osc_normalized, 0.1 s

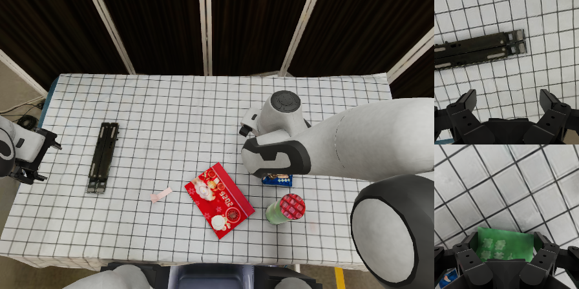R 474 -148 22, 1 1 -100, 88 -47 0, 74. L 336 478 166, 0 0 -100, -99 16 0, 85. Camera 160 -14 838, 36 3 -93, 7 -100 0

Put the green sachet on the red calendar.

[-0.046, 0.043, 0.044, -0.004, -0.003, -0.033, 0.18, 0.000, 0.000, 0.000, 0.000, 0.000, 0.000, -1.00]
